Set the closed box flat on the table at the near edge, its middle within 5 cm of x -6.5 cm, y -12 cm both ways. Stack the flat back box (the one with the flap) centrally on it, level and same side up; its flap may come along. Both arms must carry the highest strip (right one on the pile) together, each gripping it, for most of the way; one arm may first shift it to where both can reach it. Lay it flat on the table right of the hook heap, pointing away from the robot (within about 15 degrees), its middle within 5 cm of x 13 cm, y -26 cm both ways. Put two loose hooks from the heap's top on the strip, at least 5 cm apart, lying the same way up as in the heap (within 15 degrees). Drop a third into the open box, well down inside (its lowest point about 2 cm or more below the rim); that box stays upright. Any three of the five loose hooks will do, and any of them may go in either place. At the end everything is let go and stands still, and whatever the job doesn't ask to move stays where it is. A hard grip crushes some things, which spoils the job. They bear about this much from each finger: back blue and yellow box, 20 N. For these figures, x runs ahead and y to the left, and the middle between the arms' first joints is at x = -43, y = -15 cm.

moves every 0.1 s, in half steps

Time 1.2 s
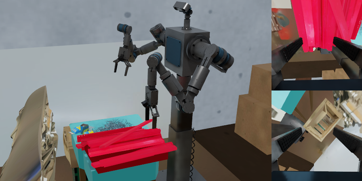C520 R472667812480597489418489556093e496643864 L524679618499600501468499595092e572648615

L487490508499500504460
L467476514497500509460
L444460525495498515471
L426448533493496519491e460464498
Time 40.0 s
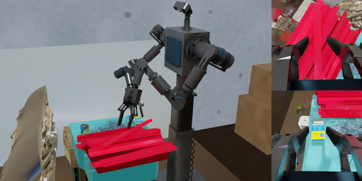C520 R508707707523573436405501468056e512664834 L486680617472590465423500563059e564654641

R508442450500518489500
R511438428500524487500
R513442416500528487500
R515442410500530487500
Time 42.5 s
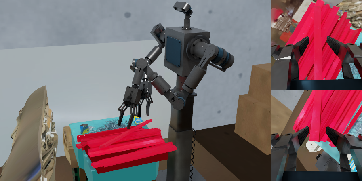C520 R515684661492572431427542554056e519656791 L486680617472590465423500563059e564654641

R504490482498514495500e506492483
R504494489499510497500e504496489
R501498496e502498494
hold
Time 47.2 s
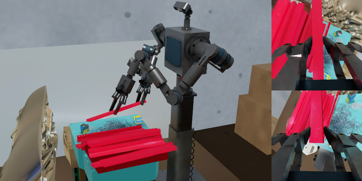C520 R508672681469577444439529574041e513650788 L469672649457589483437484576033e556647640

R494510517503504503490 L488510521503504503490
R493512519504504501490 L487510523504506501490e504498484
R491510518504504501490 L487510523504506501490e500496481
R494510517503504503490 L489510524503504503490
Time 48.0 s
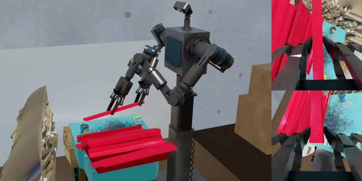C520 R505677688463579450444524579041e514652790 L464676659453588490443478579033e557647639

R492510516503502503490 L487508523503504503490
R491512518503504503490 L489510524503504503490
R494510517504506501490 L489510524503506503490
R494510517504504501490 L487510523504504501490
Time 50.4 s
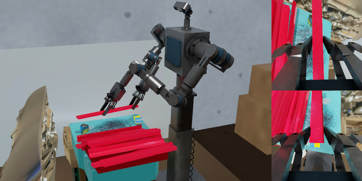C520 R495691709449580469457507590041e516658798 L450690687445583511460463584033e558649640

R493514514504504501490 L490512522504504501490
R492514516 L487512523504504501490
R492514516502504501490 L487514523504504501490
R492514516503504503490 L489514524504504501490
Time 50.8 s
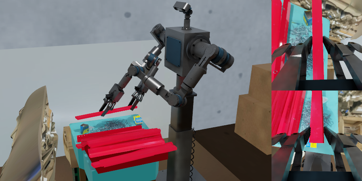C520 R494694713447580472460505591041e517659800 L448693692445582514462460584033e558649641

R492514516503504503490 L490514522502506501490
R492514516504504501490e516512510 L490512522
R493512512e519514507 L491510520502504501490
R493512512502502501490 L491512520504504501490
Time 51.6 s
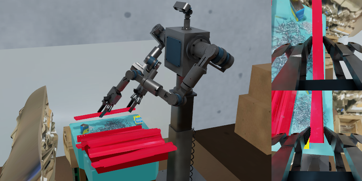C520 R491700719445580478464501593041e519662804 L444699701445581520467457584033e557649644

R492514516504504501490e519514511 L490514522502504501490
R492514516e524514511 L490514522504504501490
R493512514 L491512518
R493514514502502501490 L491512518502502501490
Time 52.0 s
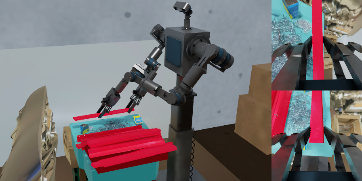C520 R489702723444580481466499594041e522665807 L441702705444580522468455584033e556649646

R493518514 L491516520
R492520516 L491518520
R491520518e519516524 L491518520
R491520518e523516523 L491518520502502501490
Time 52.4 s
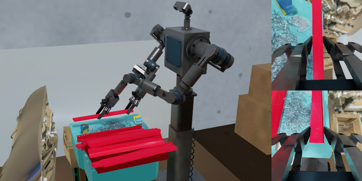C520 R487707726443580481467498594041e523667811 L440706709445580523469455584033e556648649

R493520519502502501490 L491518520
R492520516 L491518518
R494514511 L493512514
R493516512 L493514514
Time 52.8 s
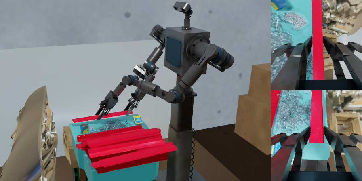C520 R485710729443580482468498595041e525668815 L438710712444580524470454584033e555648652

R492518516e519512524 L492518516
R491520518e524514528 L491518520
R493516514 L493514514
R497516508 L497512508
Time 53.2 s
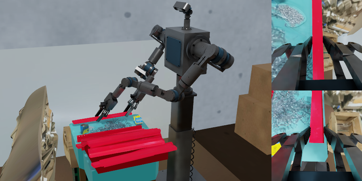C520 R485714732443580482468498595041e528670819 L437713715445580524470454584033e554647655

R499518502 L499516502
R498510499500500500518 L500510500499502502525
R500502500500500500518e511504500 L500502500500502500526
R501500498500500500514e511504500 L500502500500500500519
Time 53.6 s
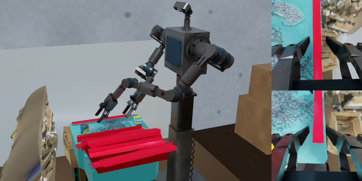C520 R484716732443580482467498594056e529671820 L437714716444579525471453584055e555648655

hold
hold
hold
hold
R500480500 L501480496
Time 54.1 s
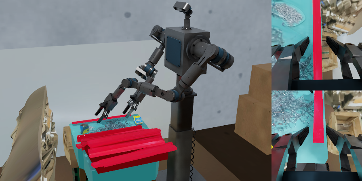C520 R484715732443580482467498594056e529671819 L437714716444579525471454584056e555648655

R500460500 L503460491
R500462500 L503464492
R500472500 L501474498
R502458471498510493495 L515458476e501498467
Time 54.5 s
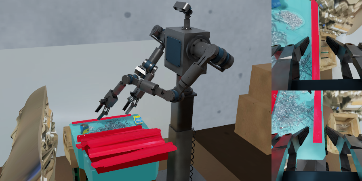C520 R484709733443580483468498595056e528670817 L437708715444579525471454584056e554647653

R504440442496518488495 L532440452e510504444
R506448436494516487500 L534454448
R504464448496514488500 L528470457
R503482474498508493500 L515486476
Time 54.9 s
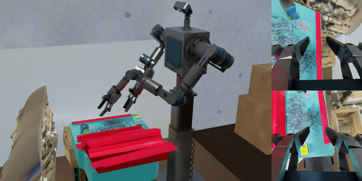C520 R485699721449585487479503598052e528663798 L443697706444579525471453584056e557648643

R502492490 L505498493
hold
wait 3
L504496482498502499500e498496489
L520484439491506495500e499486457
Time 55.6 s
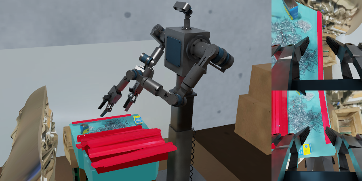C520 R485698720449585486479503598052e528663797 L445697702445580524472455585056e557647639

L544468388482510491500e501472420
L569448350474516491500e508456388
L594434328469522487500e517440370
L616422321465526485500e527428367
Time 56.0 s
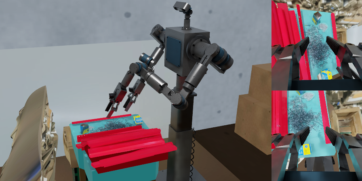C520 R485698720449585486479503598052e528663797 L462685671455588515482475595056e559638617

L629418330463528485500e536422377
L628424352465528485500e540424395
L607438386472522488500e537438422
L567462431484512492500e525462454
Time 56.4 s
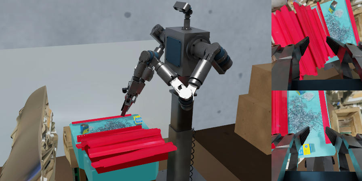C520 R485698720449585486479503598052e528663797 L484672645465594502498497600056e566625598

L527486473492506497500e511484483
L506498494
hold
hold
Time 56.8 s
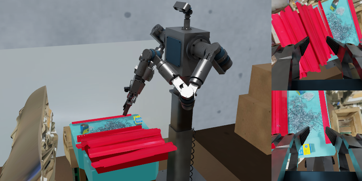C520 R485698720449585486479503598052e528662796 L487669642466594500500500600056e567623596

hold
R496502499499506497500e499498496
R484508496495518490500e492490487
R473514492488534479500e481478476
R467516486485548471500e472468466
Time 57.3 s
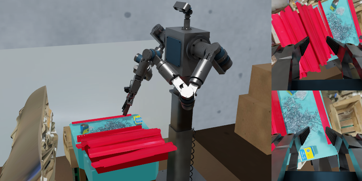C520 R481701720457590491500510600052e525659793 L487669642466594500500500600056e567623596

R471516479483556464500e468458459
R487512472481562457500e468452454
R502506465481562453500e468446454
R520498456484560450500e471444458
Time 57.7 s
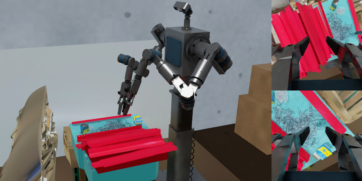C520 R479704714485599493549514586052e519650784 L487669642466594500500500600056e567623596

R534490453487554453500e474446461
R540484455490544458500e481454470
R537482462493532468500e487464476
R524486475497518480500e492478487
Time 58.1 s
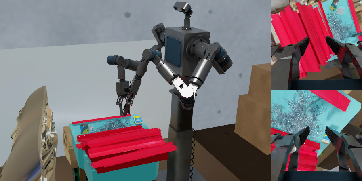C520 R487701706510599488575501567052e515641778 L487669642466594500500500600056e567623596

R510494491498506493500e496490494
hold
hold
hold
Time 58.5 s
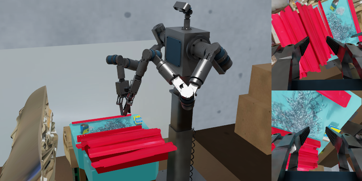C520 R487700704511598486576501566052e515640777 L487669642466594500500500600056e567623596

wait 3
R500512500501500498495
R501524503501500498495
R499518502500500500492
R499518502500500500492
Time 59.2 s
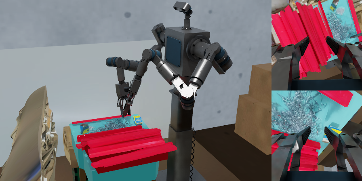C520 R488704705512598487576500565044e515641778 L487669642466594500500500600056e567623596

R499524502500500500492
R501518503500500500492e488508515
R499510502500500500493e484504514
R497510503
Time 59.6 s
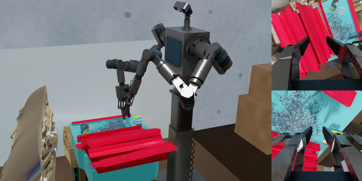C520 R488707705512598487576500565033e514642780 L487669642466594500500500600056e567623596

R500518500
R500526500
R499526502
R500522500
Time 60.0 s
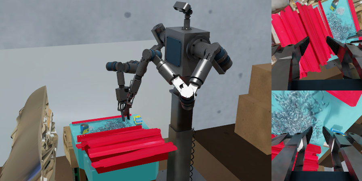C520 R488712705512598486576500565033e514644781 L487669642466594500500500600056e567623596

R500520500
R500512500500500500495e490502509
R500504500500500500495e489500507
R497500501500500500492
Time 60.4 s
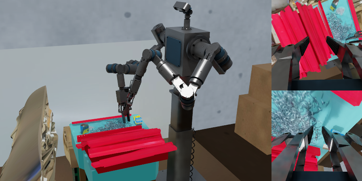C520 R488714705513598487576499565028e514644782 L487669642466594500500500600056e567623596

R498500499500500500492
R500500500500500500492
R500498500500500500492
R500500500500500500492
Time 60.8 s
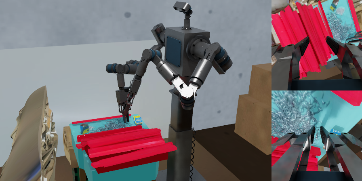C520 R488714705512598487576499565016e513644782 L487669642466594500500500600056e567623596

R500500500500500500492
R500500500500500500494
R500500500500500500495
R500500500500500500495
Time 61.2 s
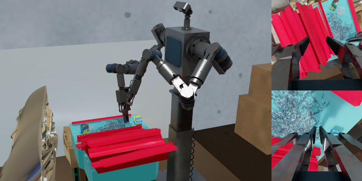C520 R488714705512598487576499565011e513644782 L487669642466594500500500600056e567623596

R500500500500500500495
R500490500500500500506
R500478500
R485458524500488500500
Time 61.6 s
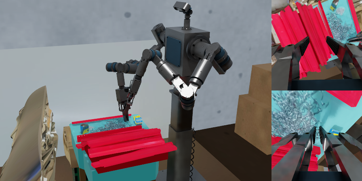C520 R488711706513598487575499567011e512644782 L487669642466594500500500600056e567623596

R473440552500476500500
R470450553500478500500
R476468542500482500500
R486484522500492500500
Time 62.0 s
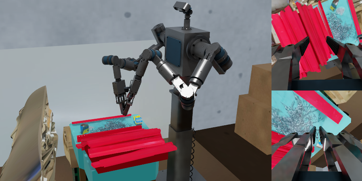C520 R482702716514598489564499577011e506642786 L487669642466594500500500600056e567623596

R495496507
hold
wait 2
R499500502500496500500e500500500
R496502505499488502500e497498501
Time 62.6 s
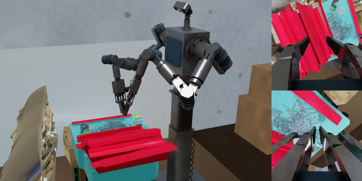C520 R482702716514598489562500578011e506642787 L487669642466594500500500600056e567623596

R495502509501480503500e493496502
R493504514501472503500e489492502
R489504519501466503500e488492504
R487506523502460501500e485490505
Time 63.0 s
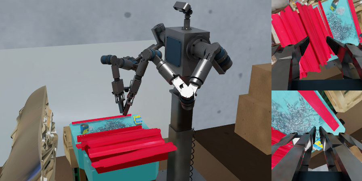C520 R480703719515599493543500590011e504641787 L487669642466594500500500600056e567623596

R487506525500456500500e483488505
R484504526500456500500e485490507
R484504528502456501500e483488505
R484502526500456500500e483488505
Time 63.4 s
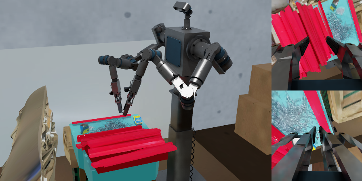C520 R477704725516599498510500600011e500638789 L487669642466594500500500600056e567623596

R485502524501460498500e485488505
R486502522501464498500e486488503
R489500519501470498500e490492505
R492500516501478498500e492494504
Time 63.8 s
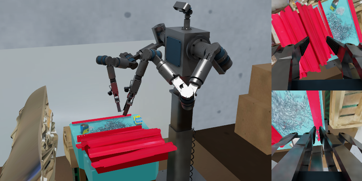C520 R475704729517598503485500599011e498636789 L487669642466594500500500600056e567623596

R495500509500488500500e495498502
R497500503e499500502
hold
hold
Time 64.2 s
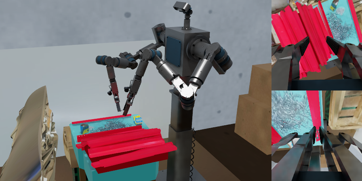C520 R474704730517598503482500598011e498636790 L487669642466594500500500600056e567623596

hold
hold
R499506504
R498512506499500497500
R499520504
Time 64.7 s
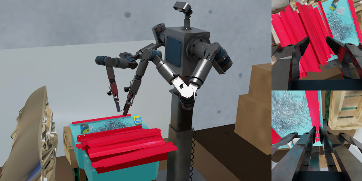C520 R474705730517598503481500598011e497637790 L487669642466594500500500600056e567623596

R499526502
R500524500
R500522500
R500520500
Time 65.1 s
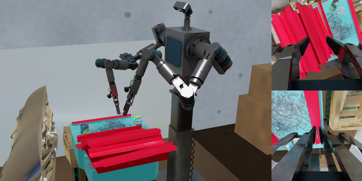C520 R474710730518598502482501598011e498638791 L487669642466594500500500600056e567623596

R502512501500500500523e512510496
R499504502500500500523e510506495
R502500501500500500516
hold
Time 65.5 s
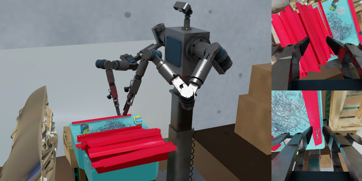C520 R473711731518598503482501598032e500639790 L487669642466594500500500600056e567623596

hold
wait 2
R500494500
R500486500
R496462488497494503519
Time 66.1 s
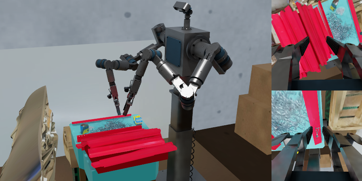C520 R474709731518598503481501598035e499639790 L487669642466594500500500600056e567623596

R494442476495490507519
R493446472495488509513
R494458470493488508500
R497480484496492505500
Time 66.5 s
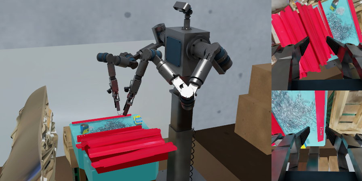C520 R472700725512599500473503596051e498635788 L487669642466594500500500600056e567623596

R499494496
hold
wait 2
R495504490497496501500e501500498
R483514460488482510500e505504498
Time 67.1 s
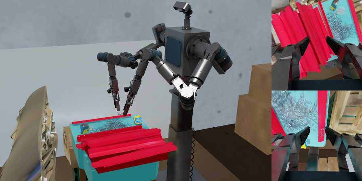C520 R471700723510600498469505595051e499635787 L487669642466594500500500600056e567623596

R469522421478466520500e511512498
R463522391473452528500e515512493
R462516369470444536500e517516493
R468504359468440542500e519518494
